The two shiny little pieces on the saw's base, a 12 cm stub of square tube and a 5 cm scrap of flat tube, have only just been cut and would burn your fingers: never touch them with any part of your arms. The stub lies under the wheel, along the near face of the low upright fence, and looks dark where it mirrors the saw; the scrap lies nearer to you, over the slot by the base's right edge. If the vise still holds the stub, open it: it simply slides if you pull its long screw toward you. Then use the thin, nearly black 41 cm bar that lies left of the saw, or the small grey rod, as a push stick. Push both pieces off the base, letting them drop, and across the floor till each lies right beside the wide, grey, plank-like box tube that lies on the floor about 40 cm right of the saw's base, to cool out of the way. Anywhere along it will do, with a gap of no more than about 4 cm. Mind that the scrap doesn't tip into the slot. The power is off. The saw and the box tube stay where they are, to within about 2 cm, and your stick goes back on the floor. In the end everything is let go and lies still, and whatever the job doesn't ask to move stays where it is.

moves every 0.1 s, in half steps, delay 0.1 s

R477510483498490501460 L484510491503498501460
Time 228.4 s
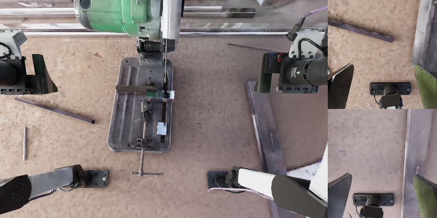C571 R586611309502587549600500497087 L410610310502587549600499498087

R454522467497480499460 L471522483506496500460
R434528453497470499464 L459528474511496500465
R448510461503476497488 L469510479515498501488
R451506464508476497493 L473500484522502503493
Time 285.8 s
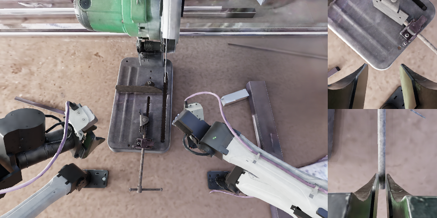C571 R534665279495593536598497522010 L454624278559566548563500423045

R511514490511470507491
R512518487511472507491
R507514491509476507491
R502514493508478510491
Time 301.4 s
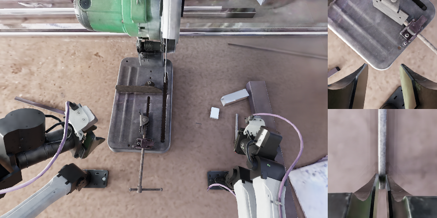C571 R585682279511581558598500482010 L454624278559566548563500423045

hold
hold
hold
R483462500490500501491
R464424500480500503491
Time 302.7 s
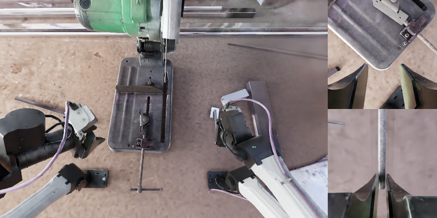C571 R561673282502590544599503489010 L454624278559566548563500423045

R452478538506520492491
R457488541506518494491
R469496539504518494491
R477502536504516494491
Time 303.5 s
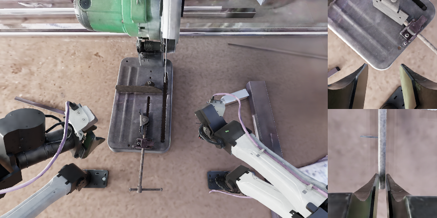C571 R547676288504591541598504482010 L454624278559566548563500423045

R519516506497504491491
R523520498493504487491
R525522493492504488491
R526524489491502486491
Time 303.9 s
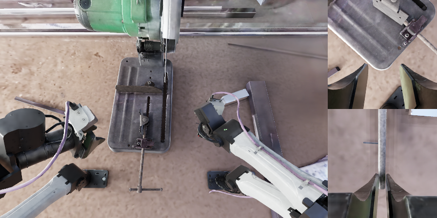C571 R547677290504591541598505481010 L454624278559566548563500423045

R525522487492502488491
R525520487492502488491
R525518487492502488491
R525516487491502486491
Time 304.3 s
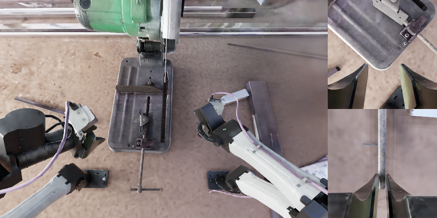C571 R547678290504591541598505481010 L454624278559566548563500423045

R525516487491502486491
R525516487491502486491
R525512487492502488491
R523508487494502489491
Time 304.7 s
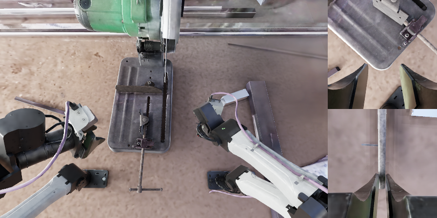C571 R547679290505591540598504480010 L454624278559566548563500423045

R521506488495500491491
R516504490497500491491
R512502492497500492491
R508502493
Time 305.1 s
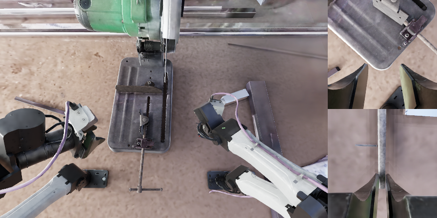C571 R549680289508592539598501479010 L454624278559566548563500423045

R503500497
hold
hold
R496498501
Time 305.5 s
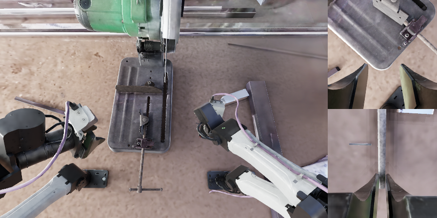C571 R550680289510592538598498479010 L454624278559566548563500423045

R496498501
hold
R503500501497500503491
R509498501492500503491
R520500497491502503491
R526498495491506505491
R538498488494504506491
R551496482494500508491
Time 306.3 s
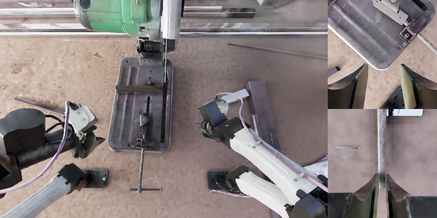C571 R555680289513593535597496476010 L454624278559566548563500423045

R561496476496498508491
R561494476496496508491
R555496480497496510491
R551496482497496510491
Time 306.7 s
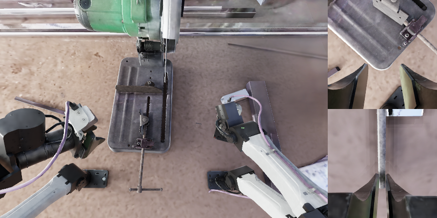C571 R567680285514594532595495471010 L454624278559566548563500423045

R550496484499496509491
R549496483499496509491
R549496483500496511491
R549496483501494510491
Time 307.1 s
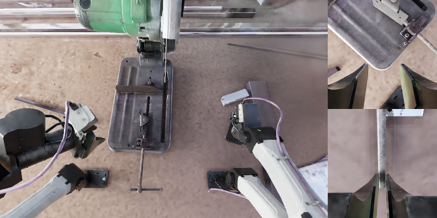C571 R578680282515594529594495466010 L454624278559566548563500423045

R543496485501494510491
R538496488503492509491
R526494495505492509491
R517494500505492507491
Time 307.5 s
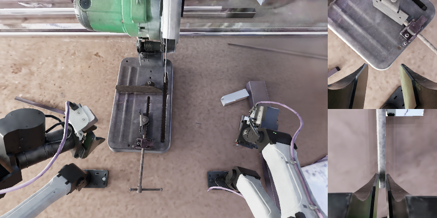C571 R587680278513596526593497463010 L454624278559566548563500423045

R506494504507492502491
R496494508508492499491
R483496510512488498491
R475496513515484499491
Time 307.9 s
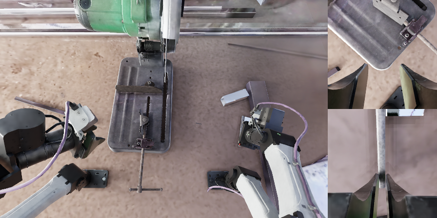C571 R588680277511596527594499467010 L454624278559566548563500423045

R471496515515482499491
R477494519515486501491
R481498519515490501491
R485500518515492501491
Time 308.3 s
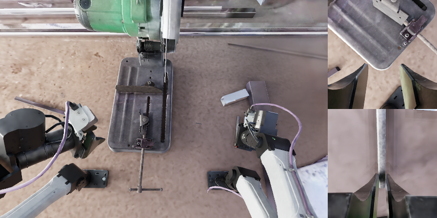C571 R584681276510595530597498474010 L454624278559566548563500423045

R486504520517492500491
R484506521517492500491
R487502522515494501491
R488498521514496503491
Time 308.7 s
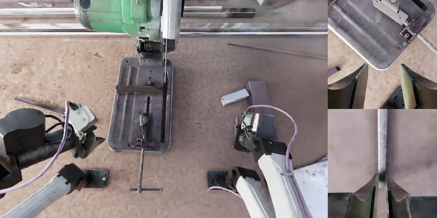C571 R583683276510594532597497478010 L454624278559566548563500423045

R491496522512498504491
R491496522512498504491
R491496522512498504491
R491496522512498504491
R491496522510498505491
R493496522510500505491
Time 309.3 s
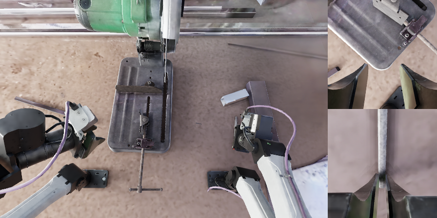C571 R583683276511594533598497479010 L454624278559566548563500423045

R493496522510500505491
R493496522510500505491
R497496510505500502536
R500496500500500500536
R501466497498500501528
R500438494
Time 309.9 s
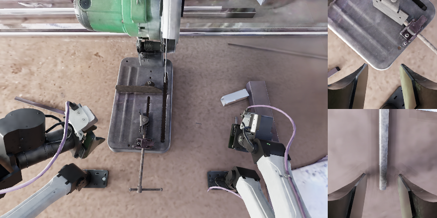C571 R583683276511593535598497479044 L454624278559566548563500423045

R500410511510498499500
R501394525524498496500
R498402530534496494500
R499412534537496495500
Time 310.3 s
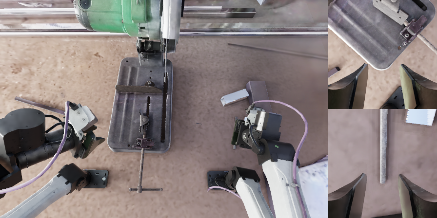C571 R583672281512589545598497479045 L454624278559566548563500423045

R500416540538496495500
R501412551545496495500
R501402563553494494500
R501396570557494492500
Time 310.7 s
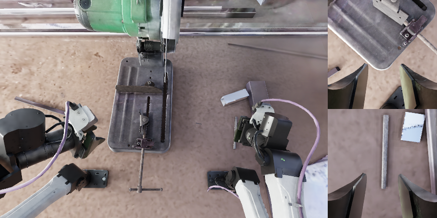C571 R584662286514578561598498480045 L454624278559566548563500423045

R501390574559494492500
R502386576561492491500
R502406559549494493500
R501428540535496496500
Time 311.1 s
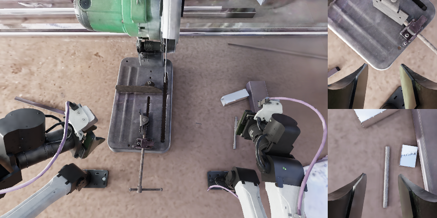C571 R584652294515561578598499482045 L454624278559566548563500423045

R500450523520498497500
R501462515514498497500
R500464513512498498500
R502466512512498498500
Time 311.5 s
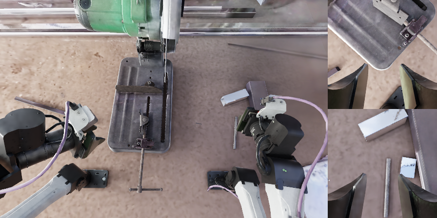C571 R584649297515555582599500483045 L454624278559566548563500423045

R501468510510498499500
R501470508508498499500
R500478506506498498500
R503490501
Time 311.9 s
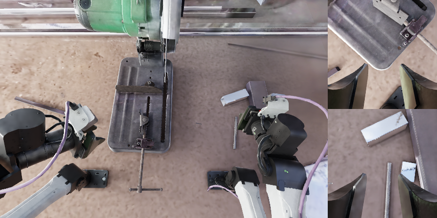C571 R583645299514552585599500484045 L454624278559566548563500423045

hold
R501502497
R501504497
R501504497
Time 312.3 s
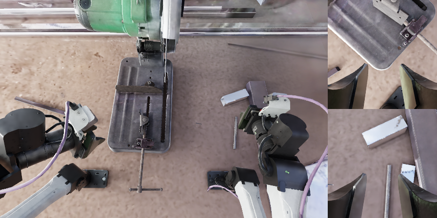C571 R583644299513551585599500485045 L454624278559566548563500423045

R501504497
hold
hold
R501504497
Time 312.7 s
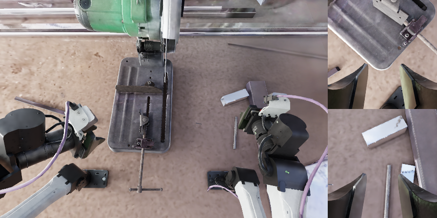C571 R583644299513551585599500485045 L454624278559566548563500423045

R501504497
hold
hold
hold
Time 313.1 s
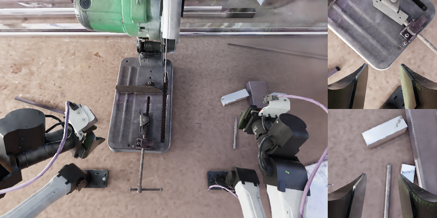C571 R583644299513550585599500485045 L454624278559566548563500423045

hold
hold
hold
hold
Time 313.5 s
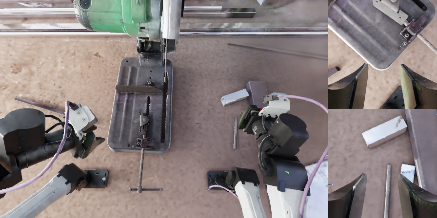C571 R583644299513550585599500485045 L454624278559566548563500423045

done
